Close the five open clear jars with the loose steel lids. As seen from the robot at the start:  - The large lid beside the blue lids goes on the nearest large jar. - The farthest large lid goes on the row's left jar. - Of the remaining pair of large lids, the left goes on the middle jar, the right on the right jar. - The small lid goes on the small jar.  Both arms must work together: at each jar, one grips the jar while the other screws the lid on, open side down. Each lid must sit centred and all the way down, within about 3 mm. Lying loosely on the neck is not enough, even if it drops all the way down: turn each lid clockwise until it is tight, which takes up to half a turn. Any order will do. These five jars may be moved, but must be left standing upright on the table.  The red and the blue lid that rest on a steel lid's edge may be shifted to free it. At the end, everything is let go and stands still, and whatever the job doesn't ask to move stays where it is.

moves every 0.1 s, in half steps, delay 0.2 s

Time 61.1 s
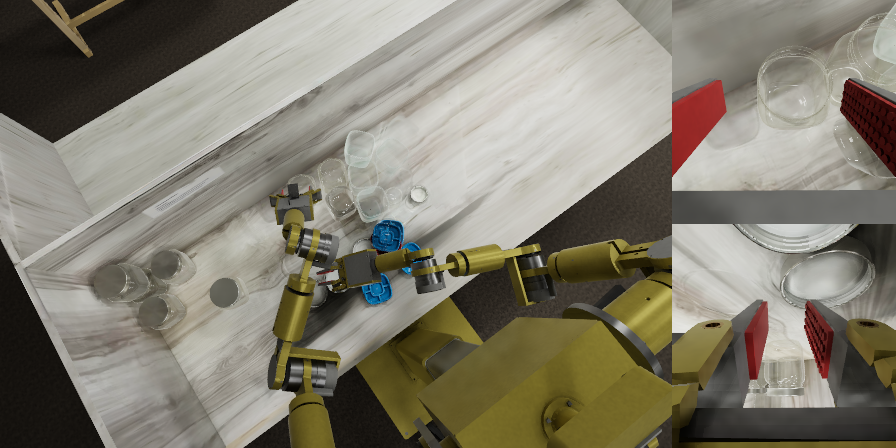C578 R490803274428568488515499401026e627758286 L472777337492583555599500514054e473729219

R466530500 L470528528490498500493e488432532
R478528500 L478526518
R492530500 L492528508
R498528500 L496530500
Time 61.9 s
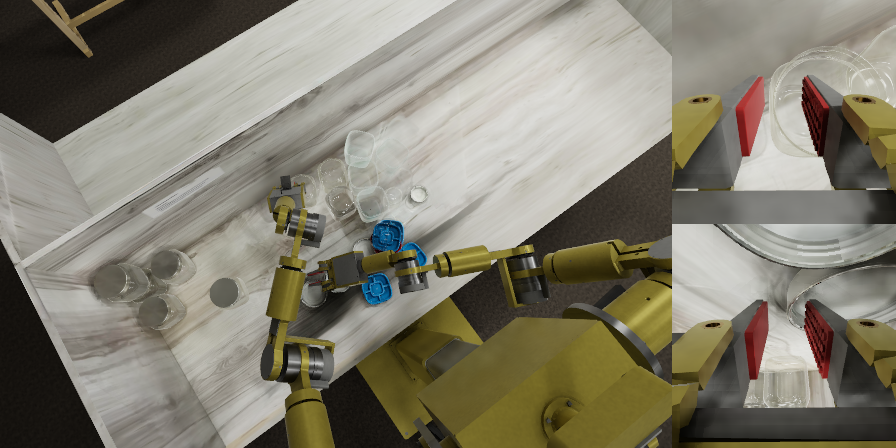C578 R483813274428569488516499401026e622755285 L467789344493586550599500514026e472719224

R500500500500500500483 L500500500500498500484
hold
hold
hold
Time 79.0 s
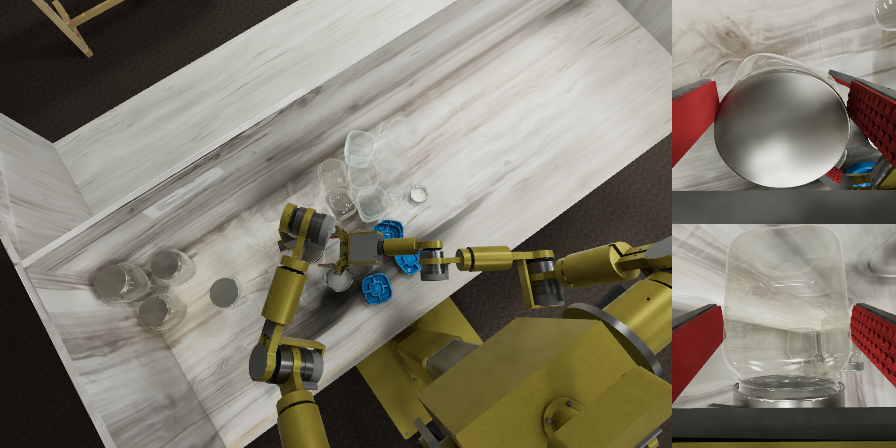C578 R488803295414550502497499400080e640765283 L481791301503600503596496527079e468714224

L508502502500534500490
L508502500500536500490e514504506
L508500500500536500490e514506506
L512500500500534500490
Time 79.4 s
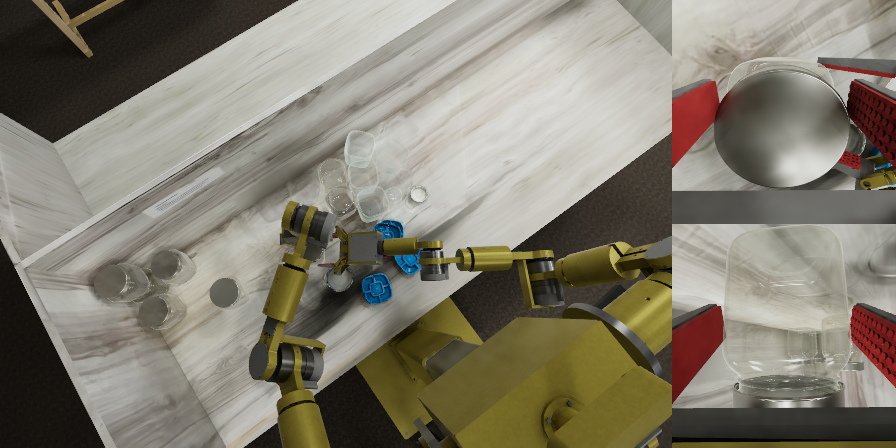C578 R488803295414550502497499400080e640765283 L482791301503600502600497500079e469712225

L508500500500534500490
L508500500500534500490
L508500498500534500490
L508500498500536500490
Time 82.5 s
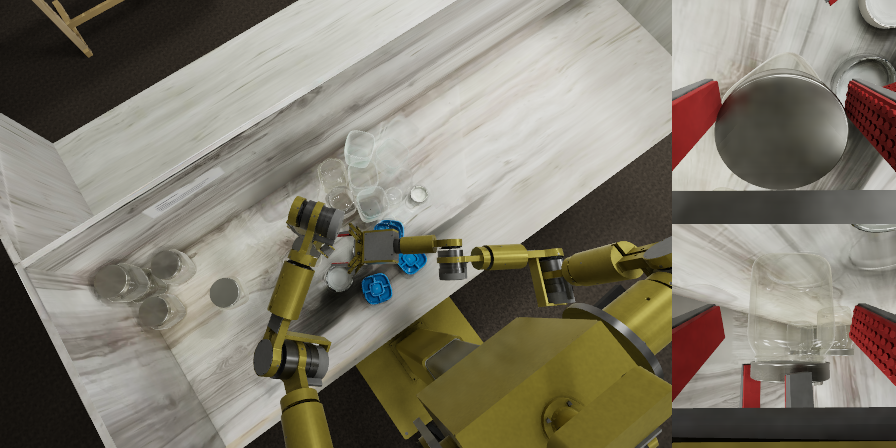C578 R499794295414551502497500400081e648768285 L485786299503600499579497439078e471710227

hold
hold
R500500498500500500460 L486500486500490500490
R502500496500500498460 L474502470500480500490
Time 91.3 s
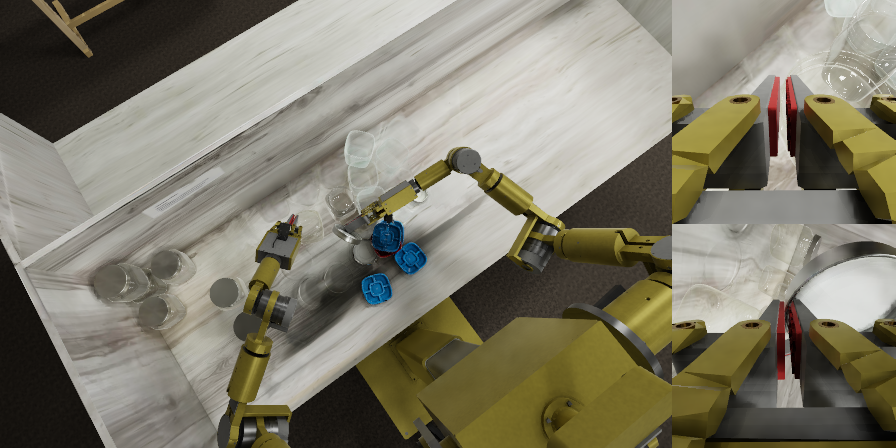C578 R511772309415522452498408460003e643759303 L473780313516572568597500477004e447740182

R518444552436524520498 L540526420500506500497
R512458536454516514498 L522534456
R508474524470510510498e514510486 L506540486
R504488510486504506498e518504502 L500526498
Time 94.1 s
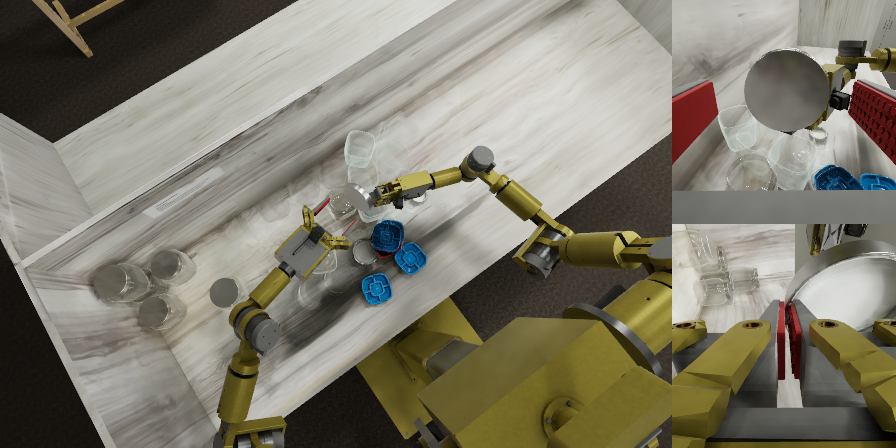C578 R516757322407482468514402516003e652763299 L511738316564521574576500435082e445741177

L510504512
L504500502
L500498500
hold
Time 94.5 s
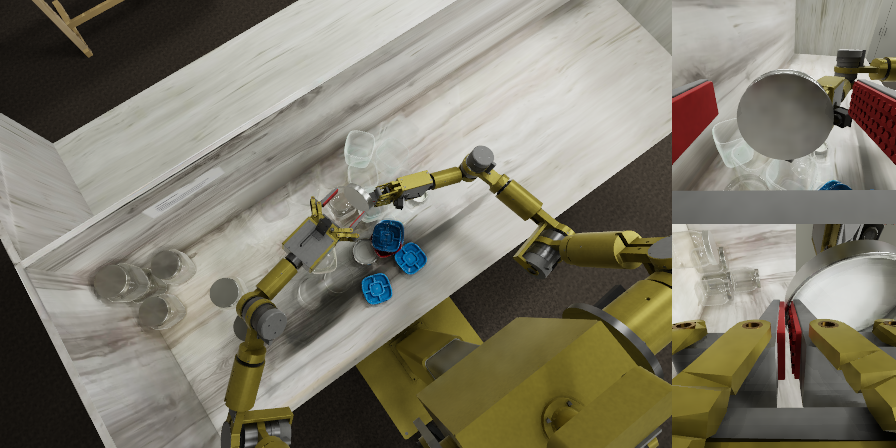C578 R516757322407482468514402516003e652763299 L513738319564519575576500435082e448742181

hold
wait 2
L506500506498502500500
L512500512
L520500522500502500500
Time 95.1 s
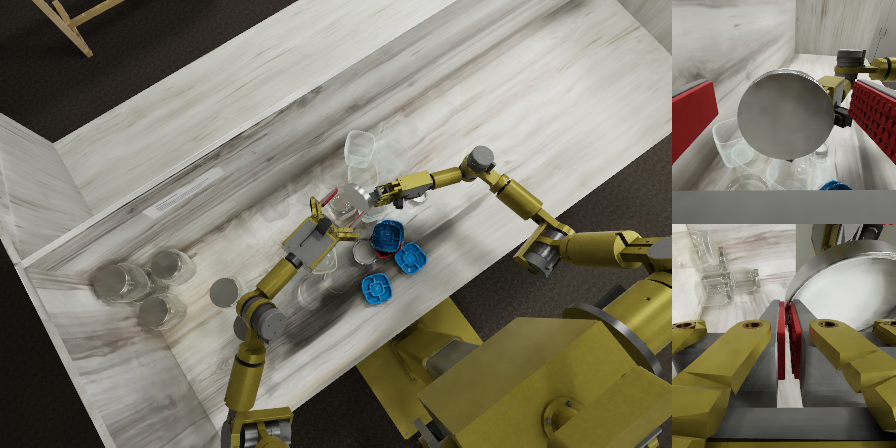C578 R516757322407482468514402516003e653763299 L513737320564520575576500435082e448741182

L530502528498504500500
L526510526
L520514522
L510520510
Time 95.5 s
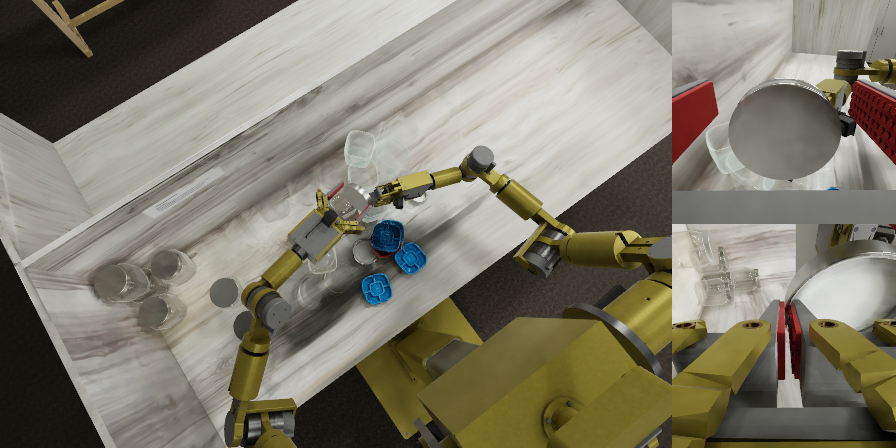C578 R516757322407482468514402516003e653763299 L518738325565521573575499433082e450741187

L502522498
L498518496
L498512498
L498506500
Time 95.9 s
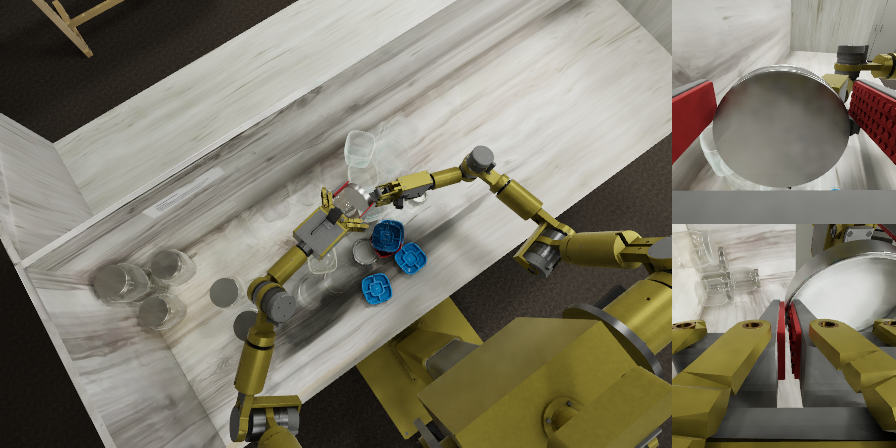C578 R516757322407482468514402516003e653763299 L520742326565521573574500433082e452742188

hold
L500502500500500500485
L500502500500500500485
L500500500500500500486
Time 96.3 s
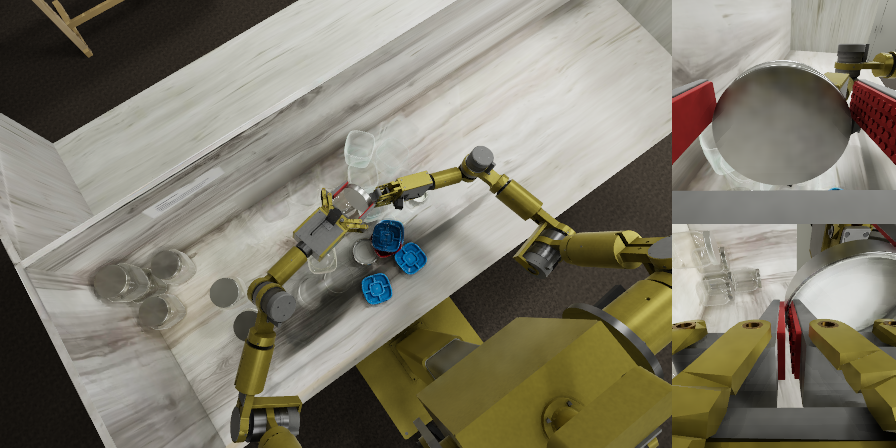C578 R516758322407482468513402516003e653763300 L519743326565521573574499433082e452742188

L500500500500500500487
L500500500500500500487
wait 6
R500500500500500500528
R500500502500502500528
R500500500500500500524
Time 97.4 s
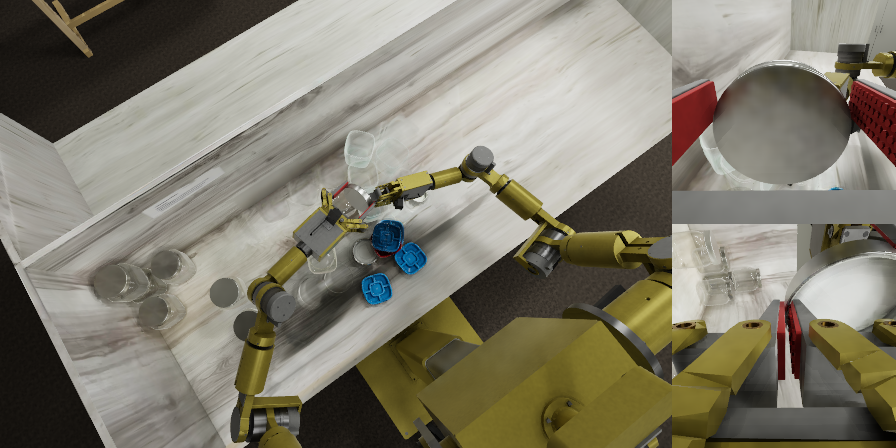C578 R516758322407482468513402516004e653763300 L519743326565521573574499433081e452742188

R500500500500500500508
hold
hold
hold
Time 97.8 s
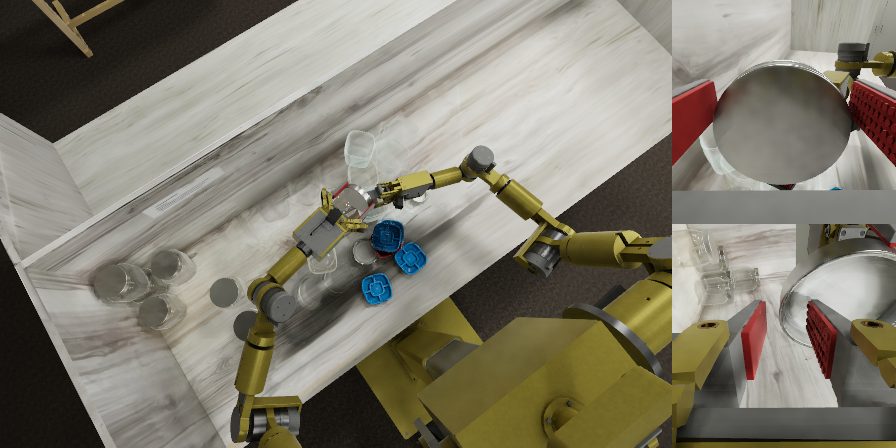C578 R516757322407482469514402516028e653763300 L519743326565521573574499433081e452742188

R510502502 L494500492
R518504506 L488498486
R542518516 L472498474494494500490
R560530522 L462498464490486498490
R538518494532500494540 L456516464472468494490
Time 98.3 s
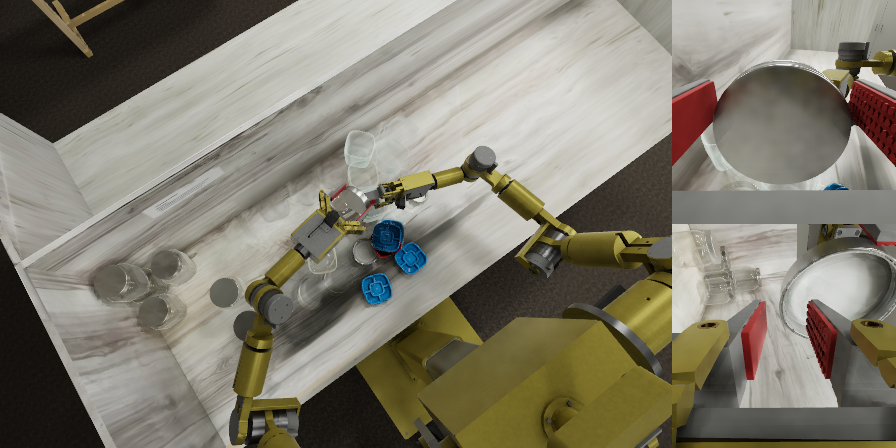C578 R519758323407482469513402516028e655763299 L517743323565522573575498434081e451743186

R510498464562498490540 L458532468454452488490
R492492448572498490540 L456534470448442488490e548544502
R484502444574498490527 L450532470444436488490e560540538
R480524440574496490516 L452524470446436486490
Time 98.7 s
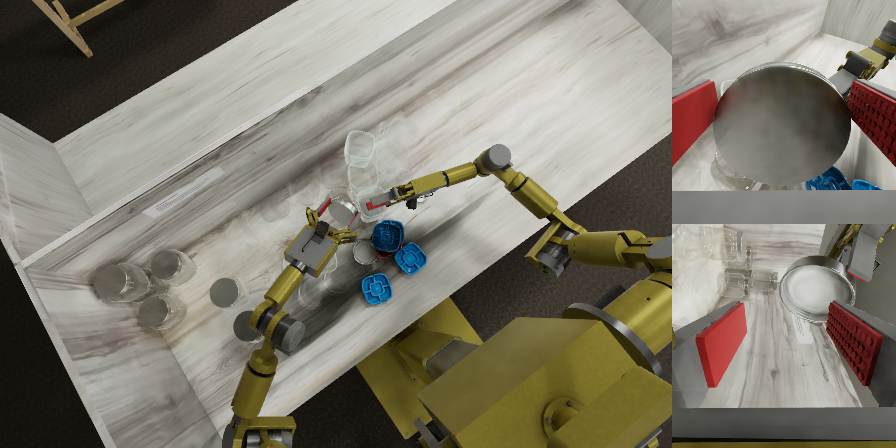C578 R524761319406500465507402480068e663764301 L507749316544541580590478462080e451745181

R480548442574496490508 L464518474452442488490
R480566440574498490500 L474524470452446488490
R480574438572498490500e490522444 L484522468452446488490
R480578436572496490500 L494524462450446488490
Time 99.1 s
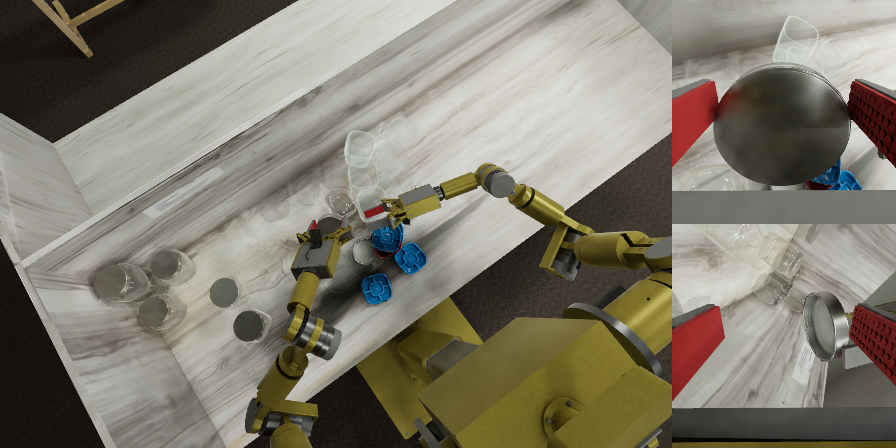C578 R520769309408524470501424435081e666765300 L499756309516567573592464512080e461746193

R478574438572496490500 L502522458452448488490
R478574438572498490500 L508524456450448488490
R478574440570498490500 L508524454450446486490
R472560456544498494500 L510524454450446486490
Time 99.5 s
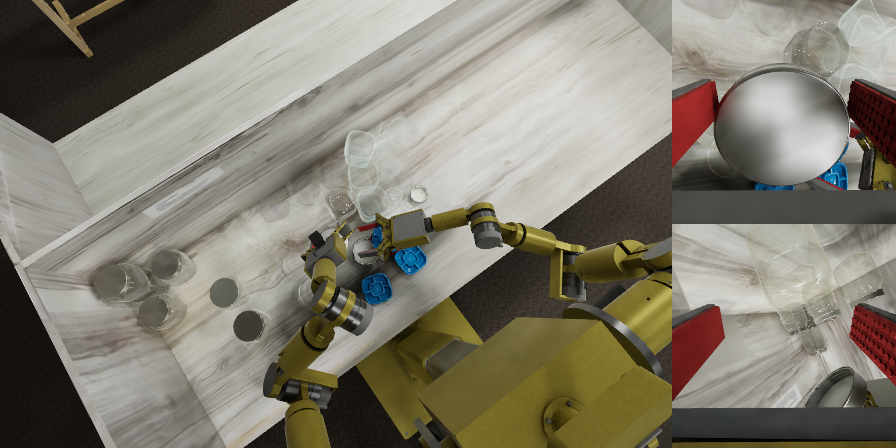C578 R516786298411544488498470405081e663770286 L497763300499590545574471561080e472737213

R466548472520498498500 L510528452448446486490e528434550
R474532490508500498500 L504534466462460490490e498450528
R482520496 L488540482476474496490
R490508500e496498518 L490534494490488498490
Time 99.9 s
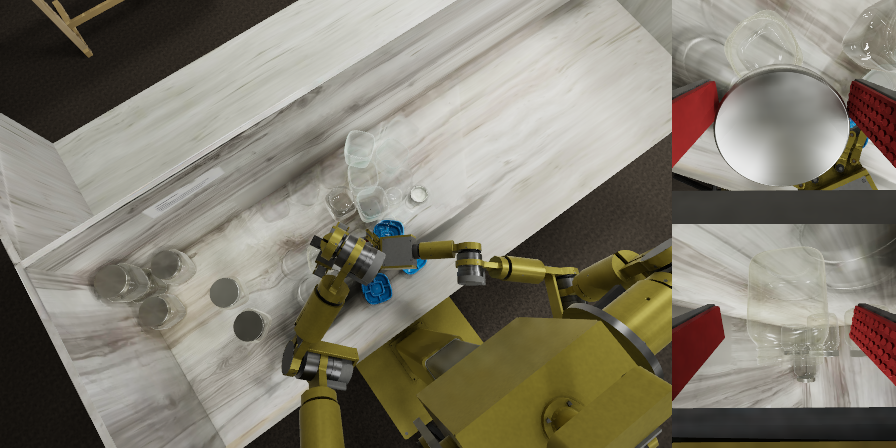C578 R510799290413550501498499400081e659772272 L498769289497600505539496592080e482726224

Re504500522 L490524500e470494492
L494512500e470490494
L494502500
L500500502
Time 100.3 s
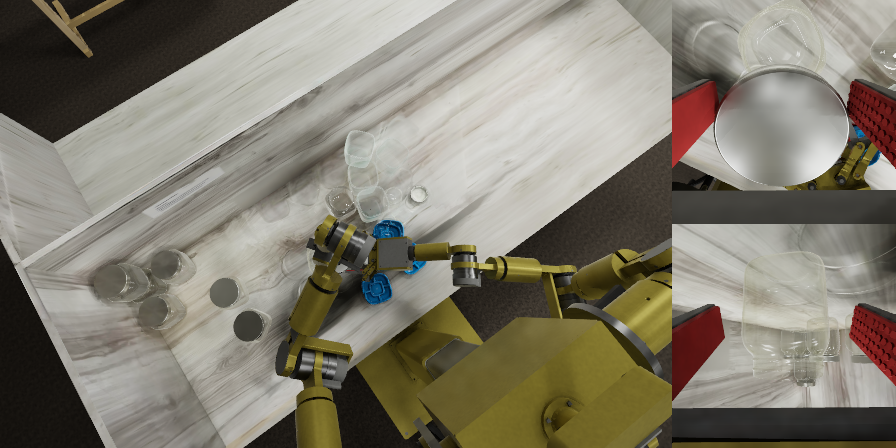C578 R508800290413550501498499400081e658771273 L496776288499600500533501594080e479723225

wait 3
R492504500500494500500 L498504500
R484508502500490500500 L496508502
R472512508502484500500 L494514502502500498490
R460516506500478500500 L490520504e466496488
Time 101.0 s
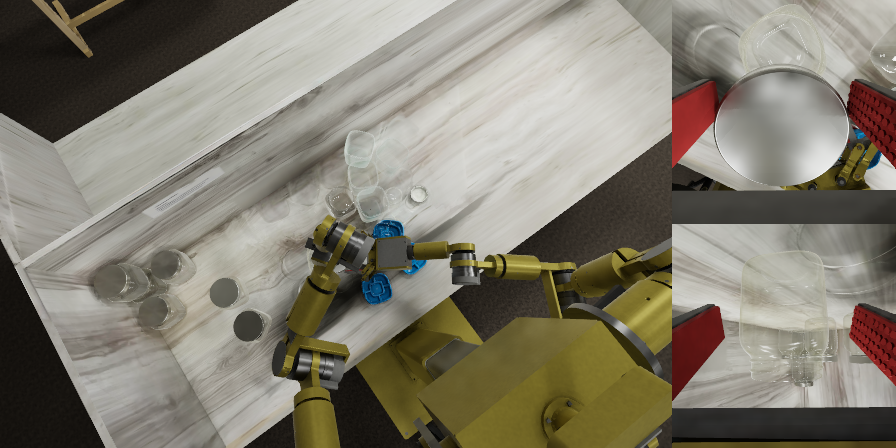C578 R507800290413550498502499400081e656770279 L496776289499600500533500594080e477723224

R462512508502486500500 L488524504502500498490e462494486
R470504506 L482522504
R474502498 L486524504504500500490
R476500498 L488522502
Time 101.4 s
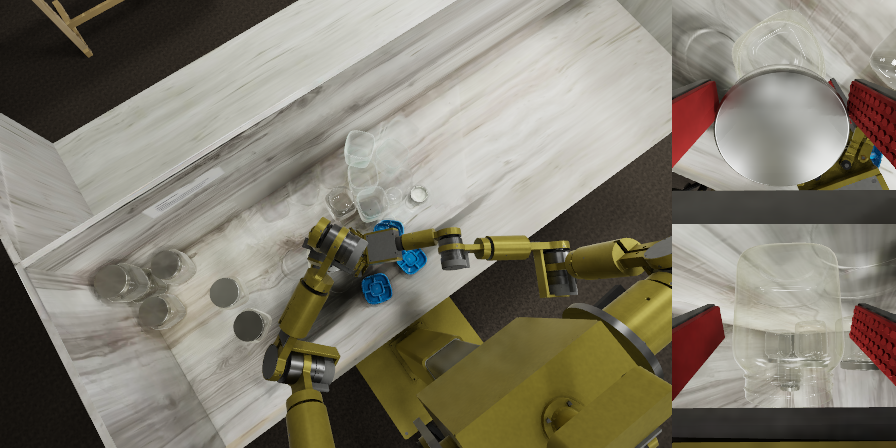C578 R500803291414550490512499401081e652767290 L494780290500600502533498594080e473723223

R482500498 L492518500
R488500498 L494512502502500498490
R494500500500498500487 L496506502e488498496
R498500500500498500487 Le490494498
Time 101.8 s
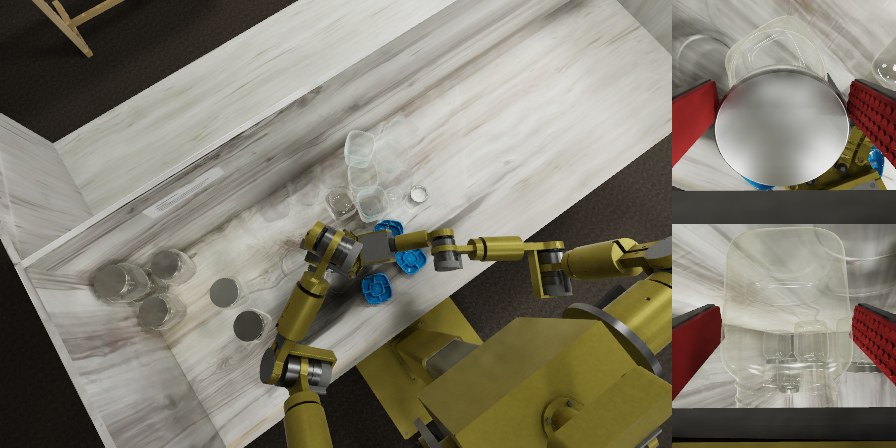C578 R496804291414550489512499401081e648766290 L492784290501600504533496594080e471725221

R500498500500500500488e498502492
R500500500500500500489e498502490
R500500500500500500489
hold
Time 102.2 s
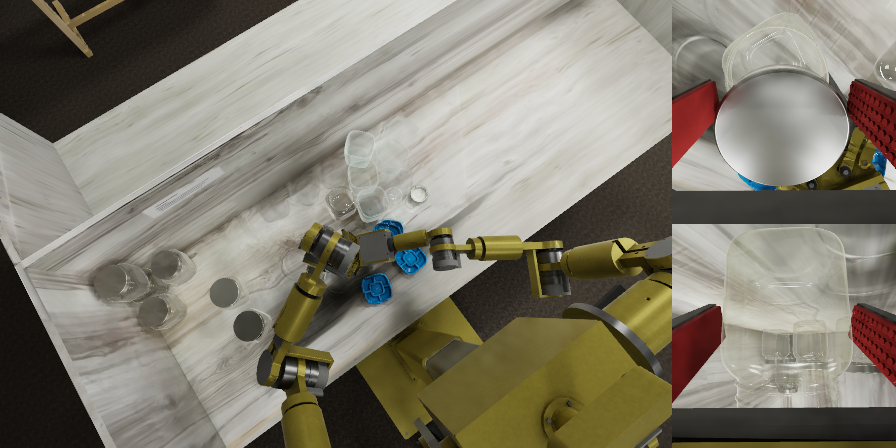C578 R495804290414550489513500401080e647766290 L492785290501600504533496594080e470725220

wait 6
L496500500
L490502502
L480506506500498502490
L470506506
L472508506
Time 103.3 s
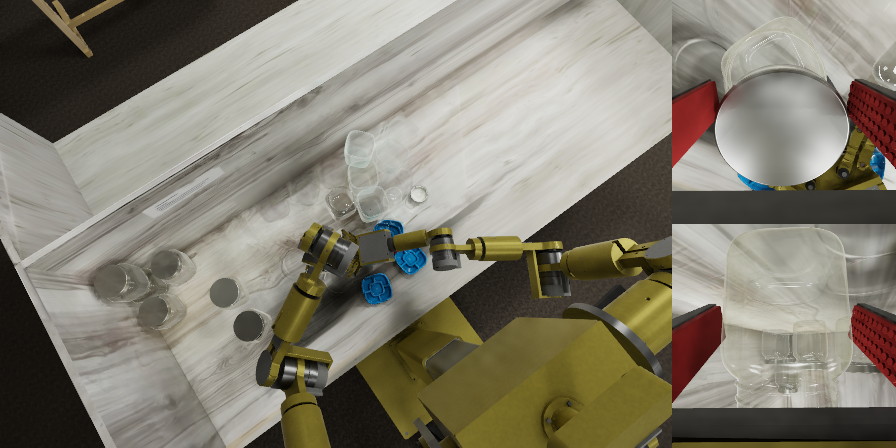C578 R495804290414550489513500401080e647766290 L490785290501600504533496594080e469725220

L478512506
L488514502
L496514500
L500512500
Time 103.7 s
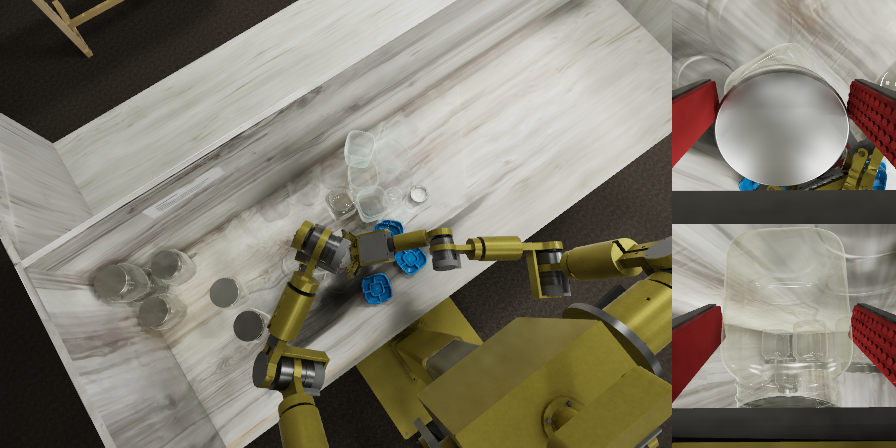C578 R495804290414550489513500401080e647766290 L485787292500600504533496594080e468724219

L500508500
hold
hold
hold
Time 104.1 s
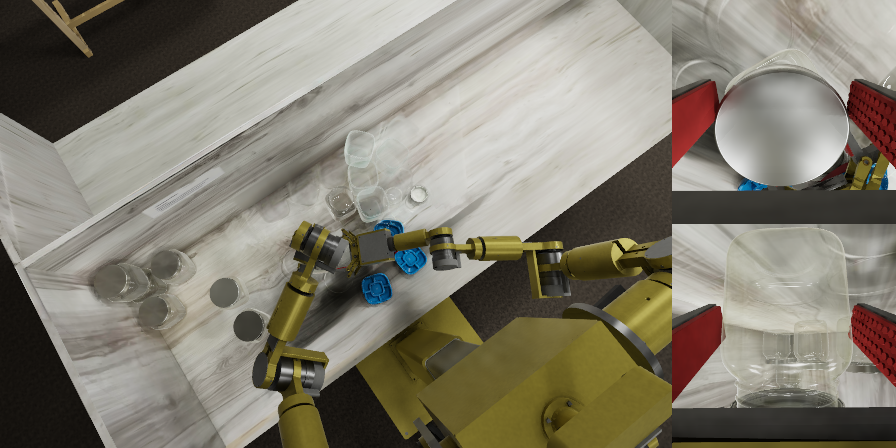C578 R496804291414550489513500401080e647766290 L485788292500600504533496594080e468725219

hold
hold
L500502500
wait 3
L500506500
L500508500
L500504500
hold
hold
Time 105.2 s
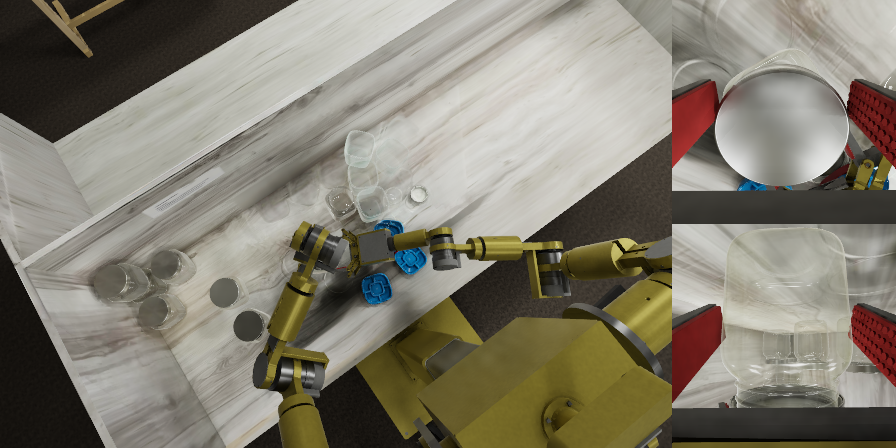C578 R496804291414550489512499401080e647766290 L485789292500600504532496594080e468725219

hold
L502502502498510500490
L502500504498520500490
L502500506500532502490
L500500500500500500490
L500500500500500500490
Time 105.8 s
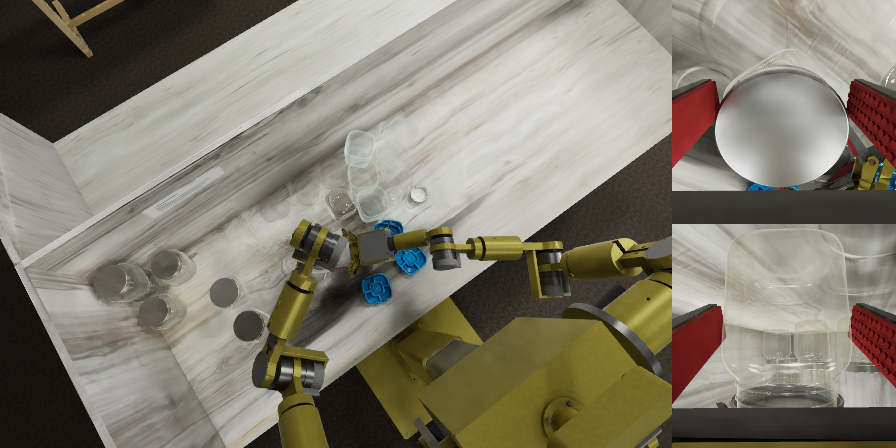C578 R496804291414550489512500401079e647766290 L485789293500600504545496589079e468724219

L502500502500510500490
L498496500
hold
hold
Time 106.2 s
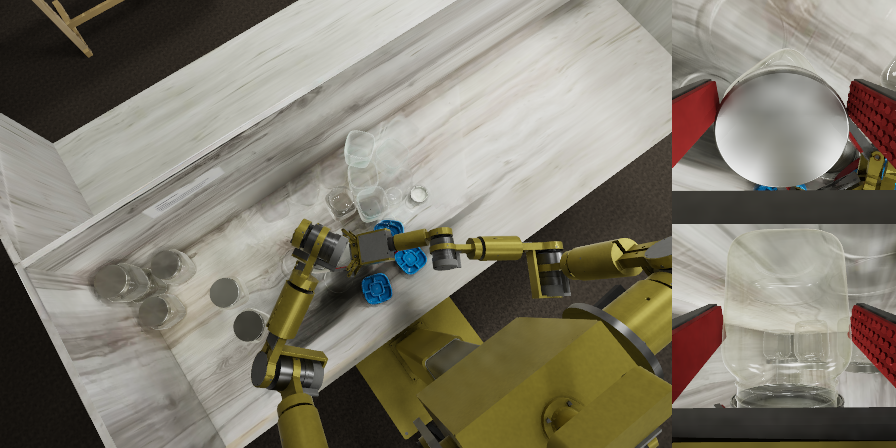C578 R496804291414550489512500401079e647766290 L485789293500600504545496589079e467723219

hold
L500500498500492500490
L500502496500482500490
L500502496500478500490
L498502496500484500490
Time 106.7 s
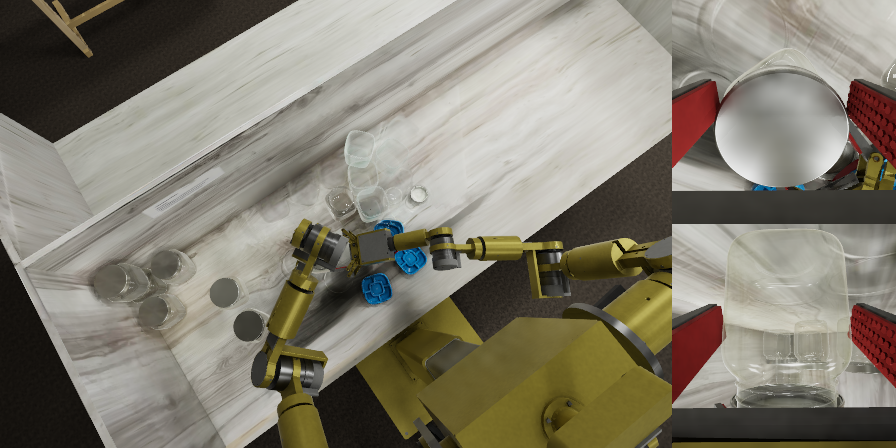C578 R496804291414550489512500401079e647766290 L485789293500600504540496592079e468723219

L500500496500484500490
L500500496500480500490
L498502496500480500490
L498504496500484500490
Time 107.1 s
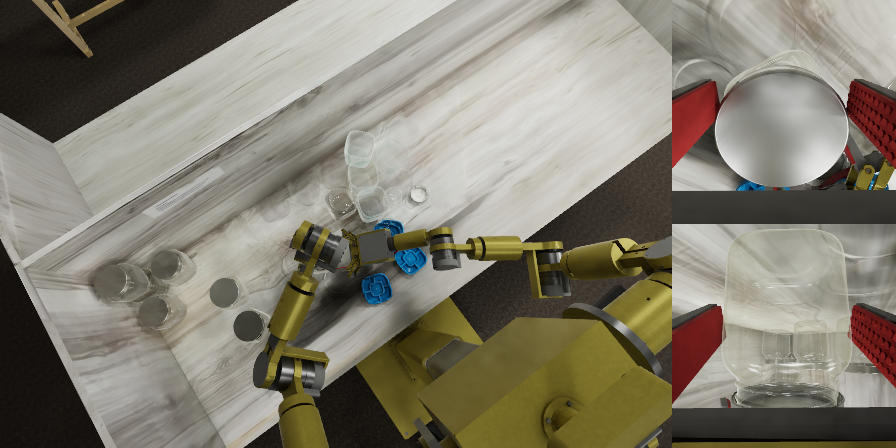C578 R496803291414550489513500401079e647766290 L484790292499600503528497596079e468725219

L500504498500492500490
L500504500
hold
L500504500
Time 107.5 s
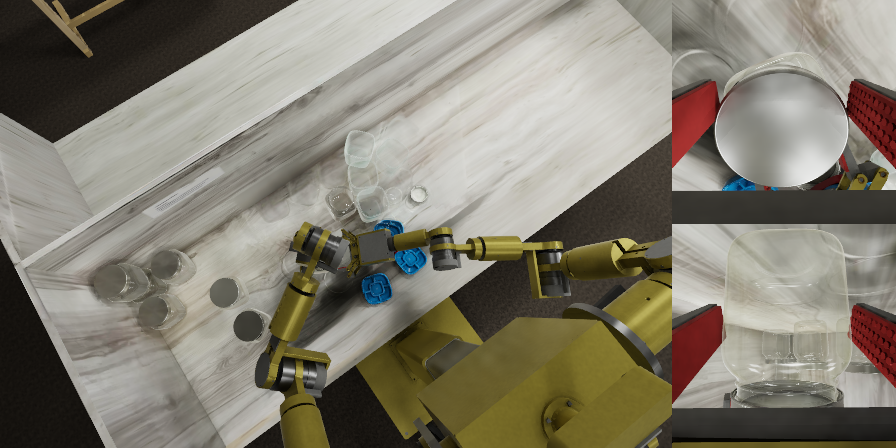C578 R496803291414550489513500401079e647766290 L484790291499600503519497598079e469726218

hold
hold
L500502500
L500504500
L500500500
L500500500
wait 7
L500502500
hold
hold
hold
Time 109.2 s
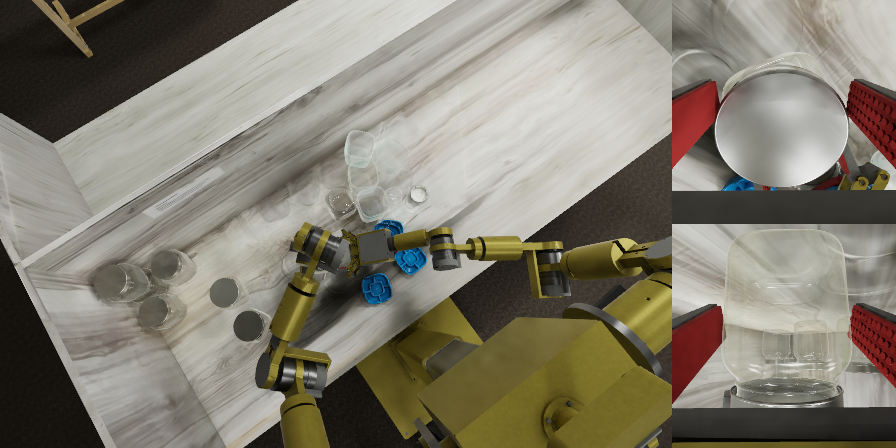C578 R496803291414550489513500401079e647766290 L484791291499600504519497598079e469726218

L500506502500510500490
L502508504500520500490
L502504506500530500490
L502500508500538500490
L504514508498560500490
L504506506498542500490
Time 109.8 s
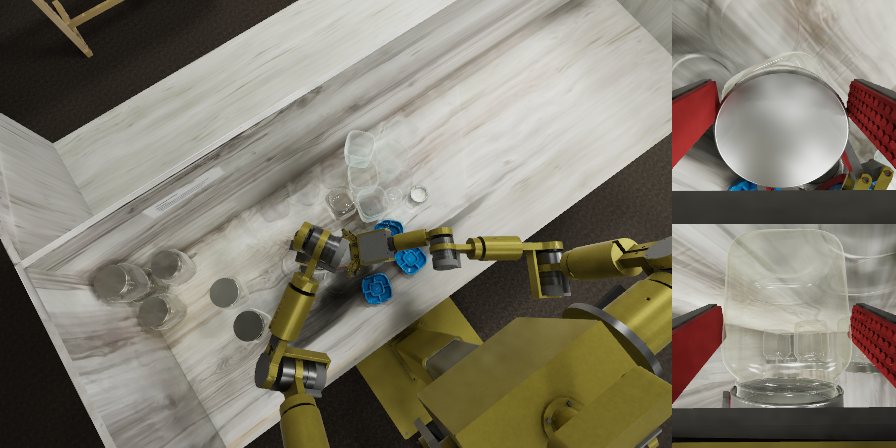C578 R496804291414550489512500401079e647766290 L484791292499600504531496595079e468726219

L504502508500538500490
L506512506500556500490
L504500506500542502490
L508512504500554500490
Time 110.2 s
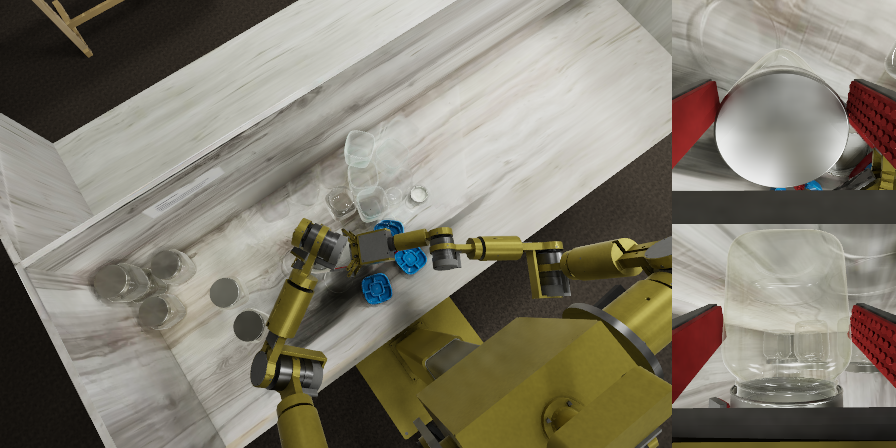C578 R496803291414550489512500401079e647766290 L485791294501600504559497581079e467722220

L506506504500542500490
L510514504498562500490
L508508502498544500490e514502506
L510512502498552500490e516506506
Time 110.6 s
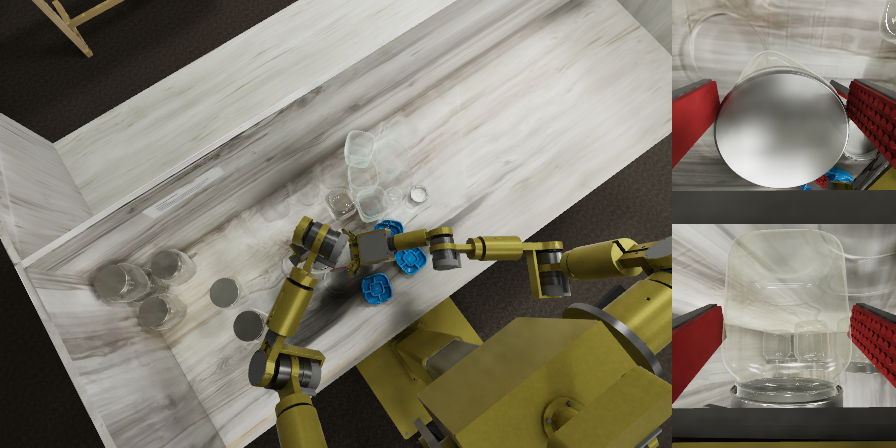C578 R496803291414550489512500401079e647766290 L487791295501600504581496559079e467721221

L512504504500542500490
L510510500498548500490
L508506500498538500490
L510516498498554500490e512502506
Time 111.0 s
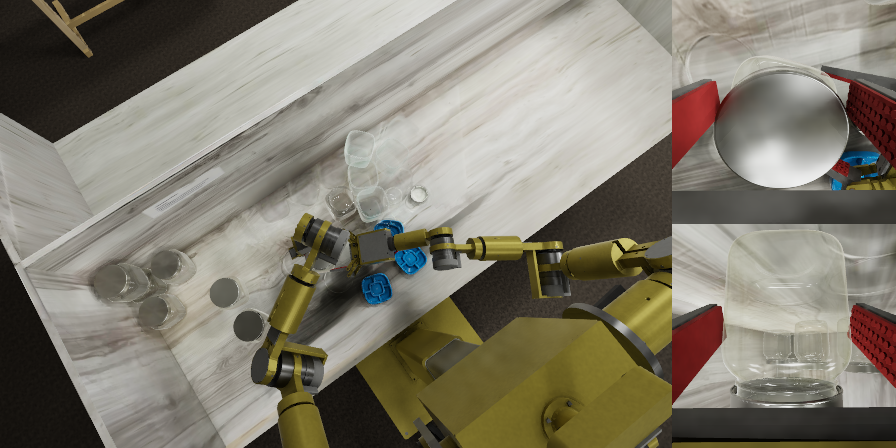C578 R496803291414550489512500401079e647766290 L488791296502600503593497536079e468720222

L510506498500540500490e512506504
L514508498498542500490
L508502500500536500490
L506500500500536500490
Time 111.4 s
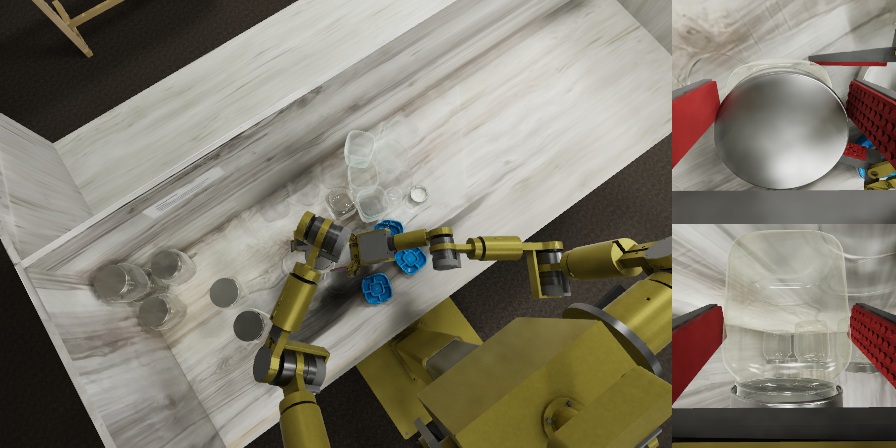C578 R496804291414550489512499401079e647766290 L490791297503600503600496503079e469719222

L500500500500500500490
L500500500500500500492
L502500500500508500492
L500498500500504500493
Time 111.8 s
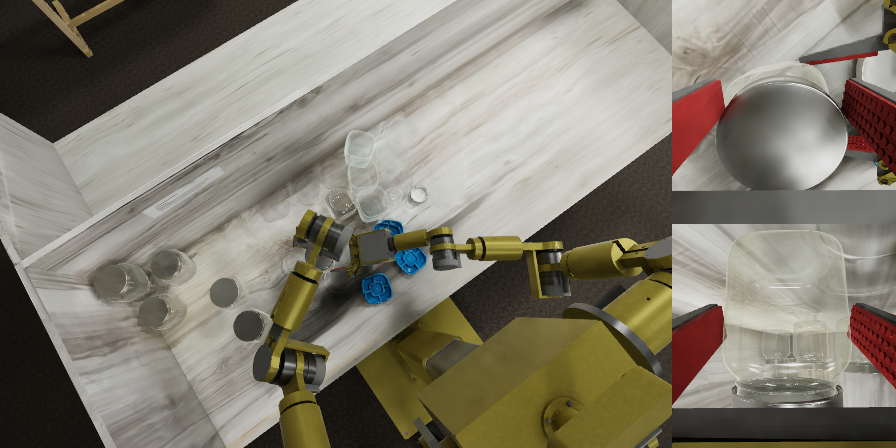C578 R496804291414550489513500401079e647766290 L491791297504600503600497491075e469718223

L500496500
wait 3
R500500500500500500514
R500500500500500500506
R500500500500500500505
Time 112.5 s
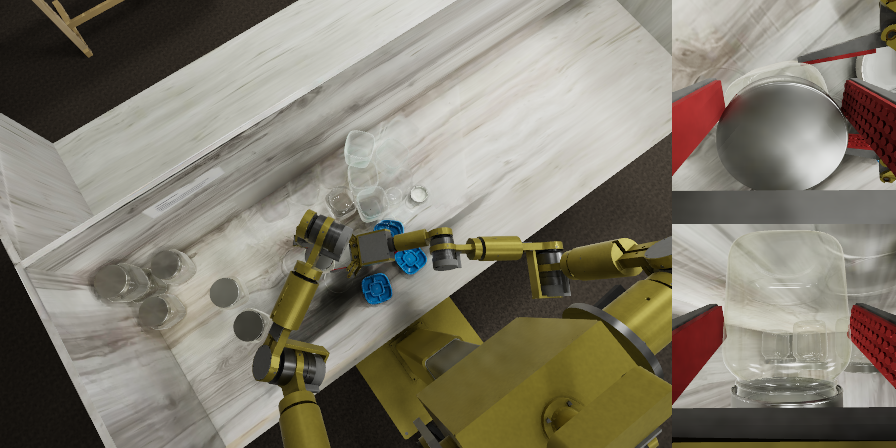C578 R496804290414550489513500401079e647766290 L491791297504600503599496490075e469718223

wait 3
R506496502
R514494502
R526486502 L500494500
R536478504 L500486500
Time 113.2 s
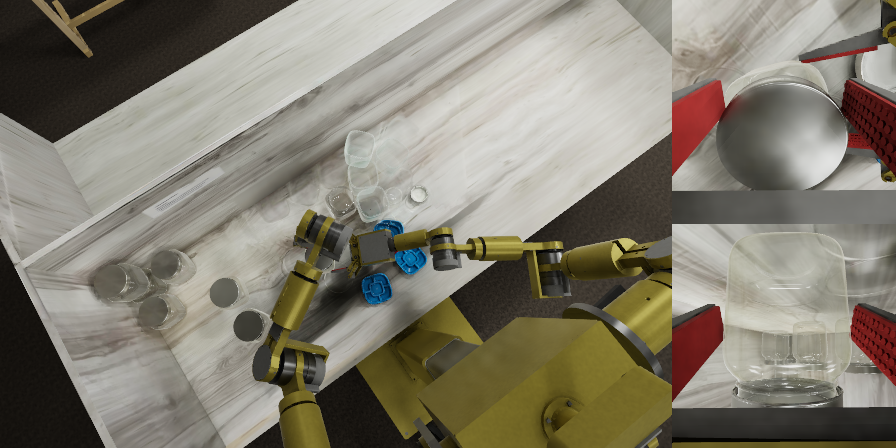C578 R496804291414550489513500401081e648766290 L491791297504600503599496489075e469718223

R538466506 L500476500
R538458506 L500468500
R526464504e516506492 L500472502e508494506
R518478502e508506486 L500480502e508498504
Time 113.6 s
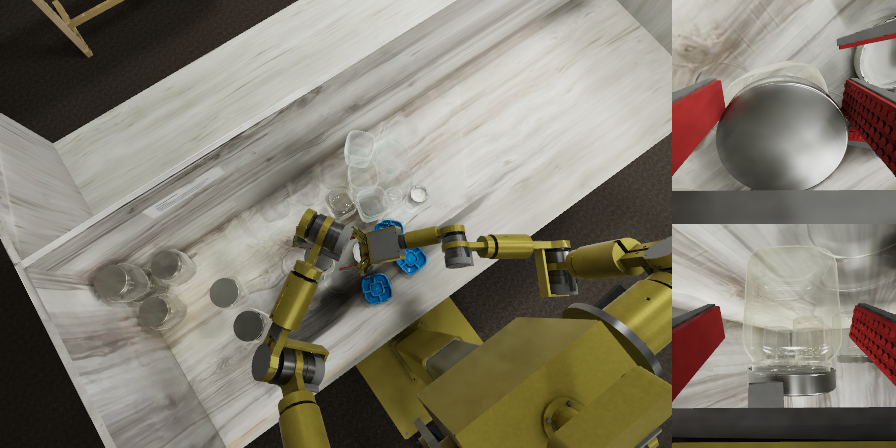C578 R503798292414550489513499401081e653767291 L491789296504600501599497489075e469717223

R508488500 L502492502
hold
hold
hold
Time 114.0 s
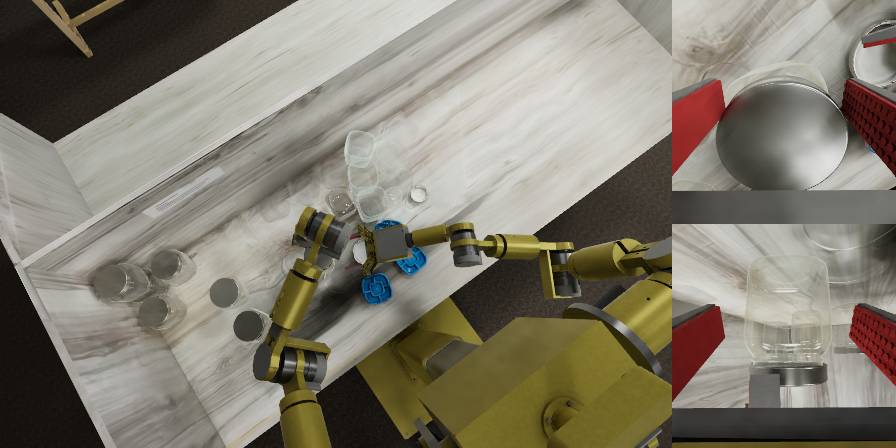C578 R507794292414550489513500401081e655768290 L491785296504600502599497489075e470716224

hold
R502500500498502498460 L482500496
R504502498498504494460 L464500490500498500490
R508502498498508488460 L428502484500494500490
R512502496498510484473 L402502478500492500490
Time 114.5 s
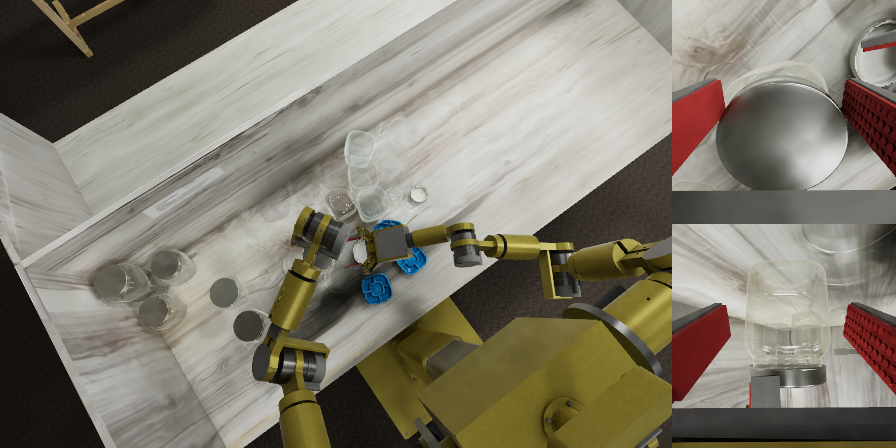C578 R507794292415552489512499401056e654768288 L487785296504600502599496490075e467716222

R512500494498512484492 L386502474500492500490
R514502494498512484500 L382502472500492500490
R514502492498512482500 L390508474500490500490
R514502494498512482500 L400514476500492500490
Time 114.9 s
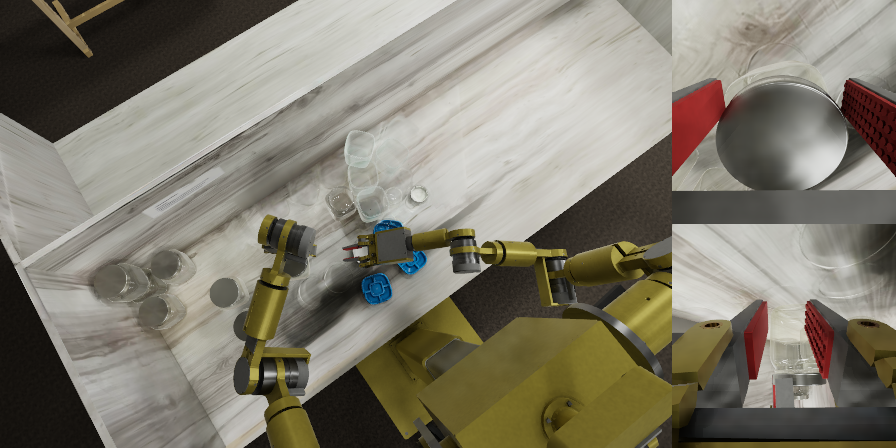C578 R511795291422562496503497400026e649768284 L466785291504600502600496494075e458716216

R512500494496512482500e466488502 L444524486
R512502494496512482500e464486510 L484534496e506518496
R512500498500512482500 L500524500e510516502
R514502496498512482500 L502512500
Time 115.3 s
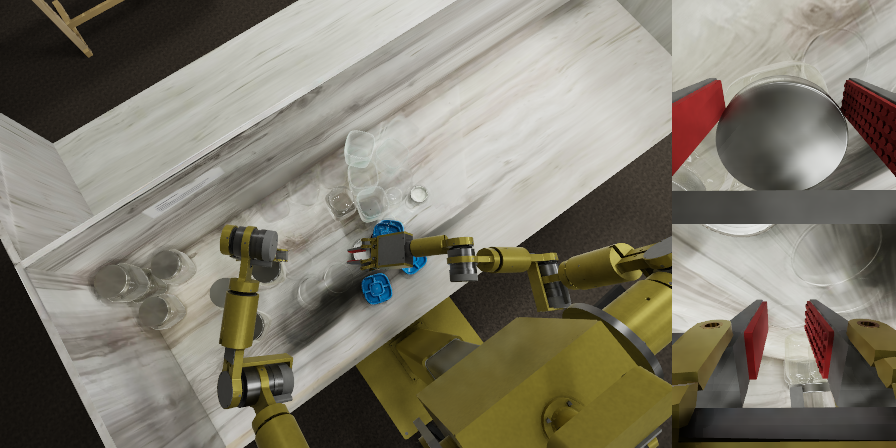C578 R514796290431572501493494400026e641766281 L452790288504600503600497498075e452716212

R514500494498512482500 L500504500500500500514
R514500494498512482500e462480510 L500502500500500500510
R512500494498512482500e462478518 L500496506500500500508
R514502498498512482500 L500492512
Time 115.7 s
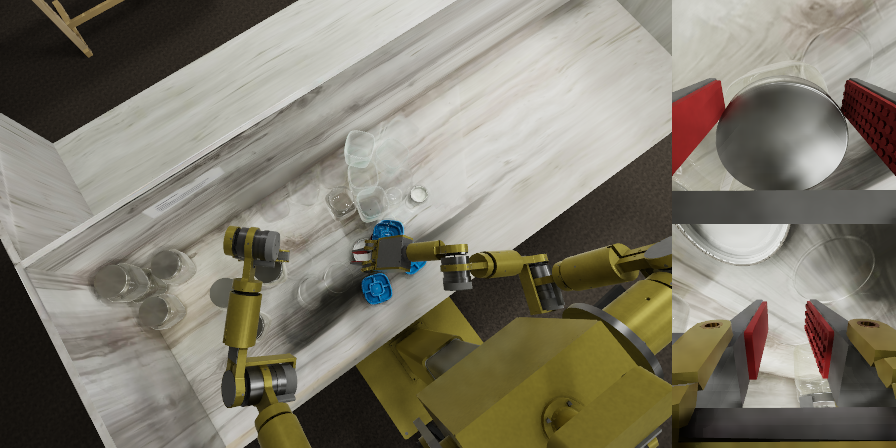C578 R517796289442581505483494402026e633763280 L453791288504600503600496498079e453717212

R514500496498512482500 L500468512
R514502496498512482500 L500446508
R512500494498512482500e462470520 L514460516504500500500
R514500494498514482500e464466542 L530482524508502500500
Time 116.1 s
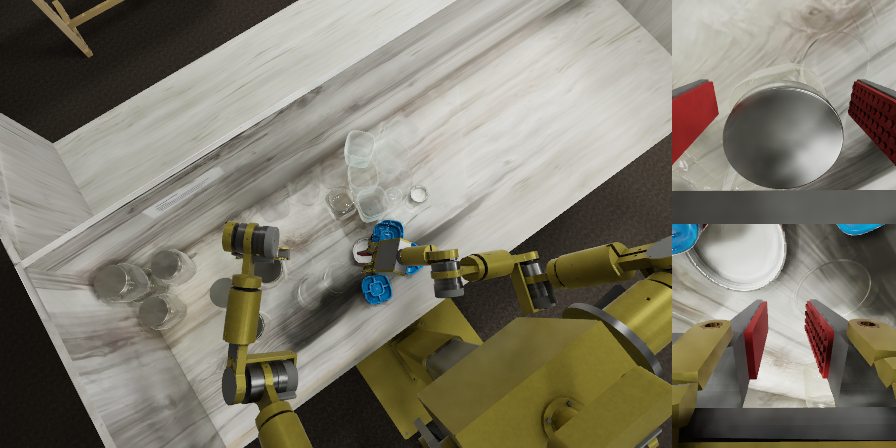C578 R520798288453588508476496403026e626759282 L452788289504600502600496498082e454715214

R514502500500512484500 L558486542518504500500
R514506500500510484500 L582480558526504500500
R510510500498508488500 L596480562528506500500e532548502
R506512502500504492500 L600478566528506500500e538546506
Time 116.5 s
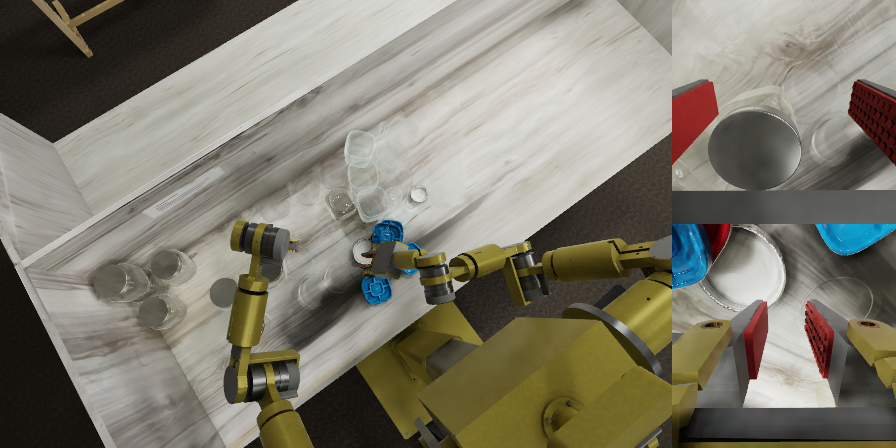C578 R524799287467594510465498406026e619752288 L464781298504599515600496496082e457717214

R504516500 L604478568528506500500
R500516500 L602478568530508500500
R502514500 L600478566530508500500
R502510502 L598480564528506500500
